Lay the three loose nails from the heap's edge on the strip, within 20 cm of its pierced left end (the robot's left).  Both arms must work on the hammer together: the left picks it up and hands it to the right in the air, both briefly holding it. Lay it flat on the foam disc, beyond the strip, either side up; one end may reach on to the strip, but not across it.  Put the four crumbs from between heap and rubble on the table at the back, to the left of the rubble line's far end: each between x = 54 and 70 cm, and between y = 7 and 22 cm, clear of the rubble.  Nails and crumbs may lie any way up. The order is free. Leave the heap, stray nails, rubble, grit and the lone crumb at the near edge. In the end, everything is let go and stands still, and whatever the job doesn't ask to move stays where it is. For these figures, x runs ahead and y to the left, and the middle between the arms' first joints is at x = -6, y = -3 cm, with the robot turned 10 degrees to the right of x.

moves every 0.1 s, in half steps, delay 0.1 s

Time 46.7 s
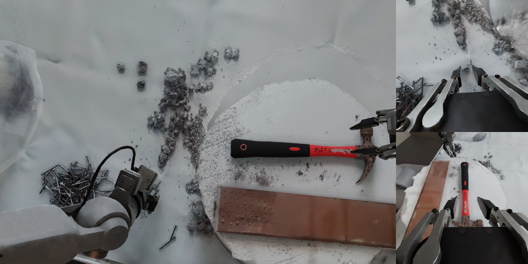C573 R578771326430571503505500600049e616686243 L474821312520591536589498454017e387700260

L500500500500500500485
L500500500500500500485
L500500500500500500485
L500482500
L500462500
L495432521
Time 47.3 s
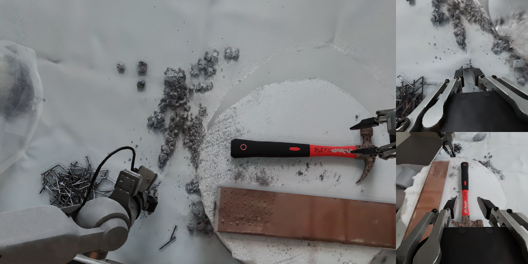C573 R578771326430571503505500600049e616686243 L474818311520591536589498454017e386698260

L493410544
L479424588
L473452615
L457482640
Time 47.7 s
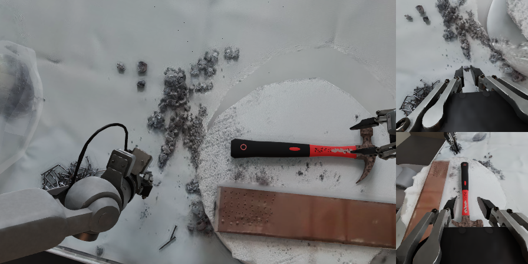C573 R578771326430571503505500600049e616686243 L472805324522591535588497453017e383693264

L448496650
L446502650
L450500651
L450504649
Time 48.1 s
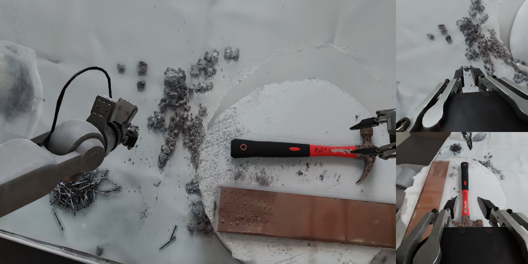C573 R578771326430571503505500600049e616686243 L464806347522591535588497453017e386691270

L448506648
L453530618
L460552593
L475564548
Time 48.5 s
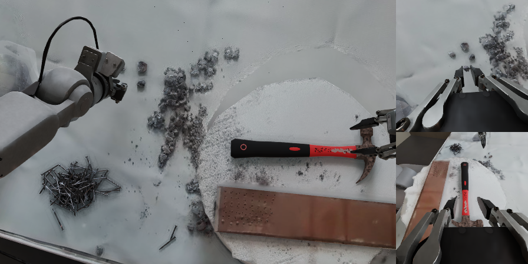C573 R578771326430571503505500600049e616686243 L456811374522591536588497453017e396693280

L482558525
L489542508
L492530501
L494516501
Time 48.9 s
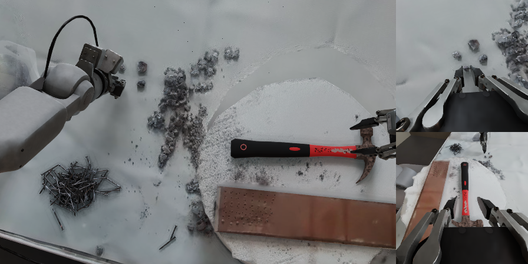C573 R578771326430571503505500600049e616686243 L454819377521591537589498454017e403696283

L498506500
hold
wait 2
L502500500500500500514
L502500500500500500508
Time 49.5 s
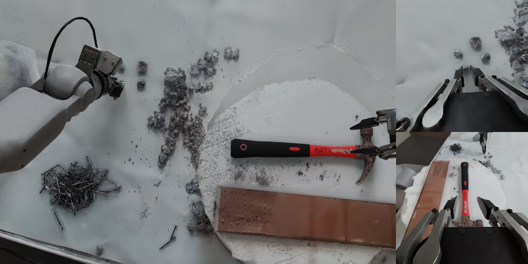C573 R578771326430571503505500600049e616686243 L454820377520591536589498454018e404697283

L502500500500500500506
hold
hold
hold
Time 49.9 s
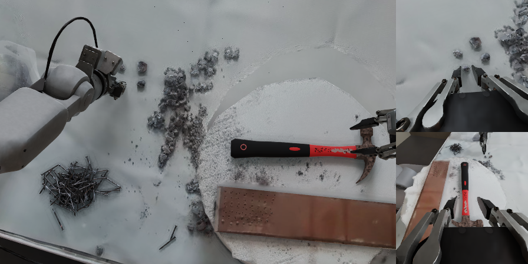C573 R578771326430571503505500600049e616686243 L454820377520591536589498454025e403696283

L500480500
L500460500500502500500
L500430484500512500500
L499410468500520502500
L500432423498530502500
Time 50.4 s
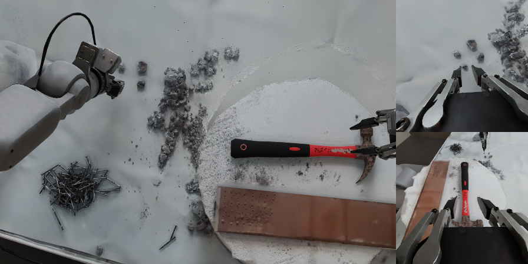C573 R578771326430571503505500600049e616686243 L453812375521591535587499450025e397692281

L506464384498536502500
L503494352494540503500
L504504342494542503500
L502504342494542503500
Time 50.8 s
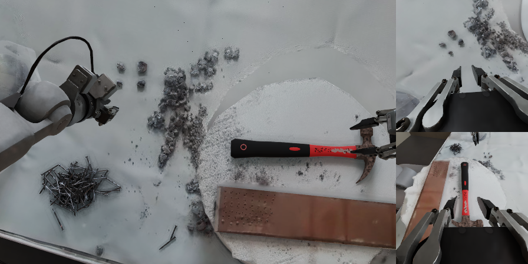C573 R578771326430571503505500600049e616686243 L453805349527592527569501428025e382681273

L501504338494542503500
L501506346494540501500
L500510352494536501500
L497530389494528503500
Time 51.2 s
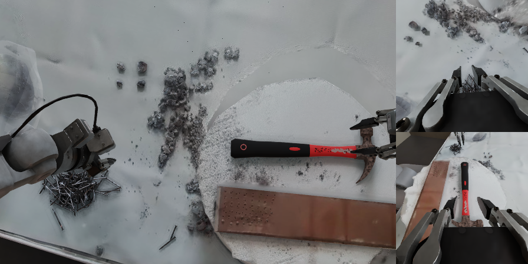C573 R578771326430571503505500600049e616686243 L453806323531593518549500413025e375675267

L501548417494522501500
L502548457498514500500
L493544481498508502500
L493524495
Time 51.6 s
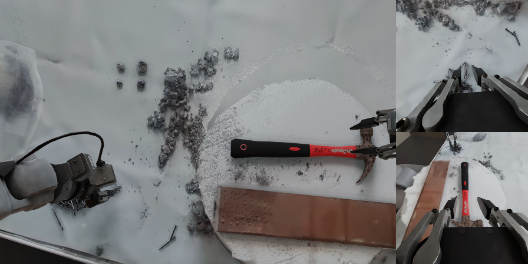C573 R578771326430571503505500600049e616686243 L453814309532594511536499407025e374676266

L496508499
hold
hold
L496510499500500500492
L494520499500500500492
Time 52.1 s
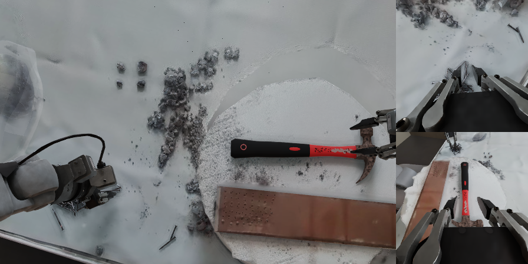C573 R578771326430571503505500600049e616686243 L453816309532594511535499406023e376678266

L493526497500500500494
L496526499
L496516499
L496506501
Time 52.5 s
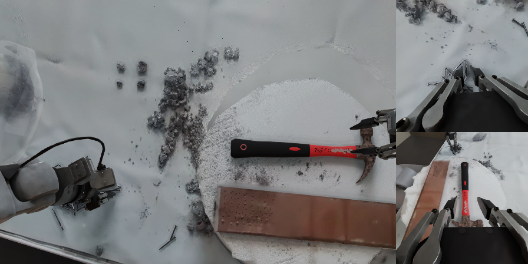C573 R578771326430571503505500600049e616686243 L453820309532594511535499406017e377680267

hold
hold
L498500500500500500484
L498500500500500500484
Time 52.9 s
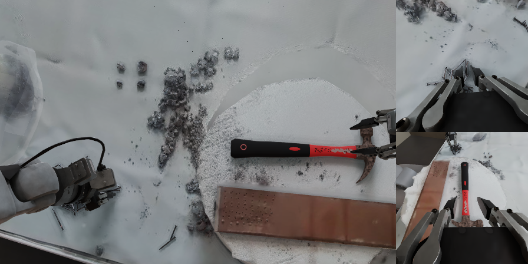C573 R578771326430571503505500600049e616686243 L452820309532594511535499406010e377680267

L498500500500500500491
hold
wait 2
L515486504
L531472507
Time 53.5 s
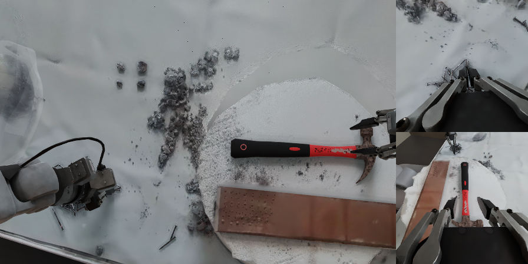C573 R578771326430571503505500600049e616686243 L452820309532594510535499406003e376679267

L559428501500492500498
L574392493502488498498
L594370481501486496498
L598368477501482496498
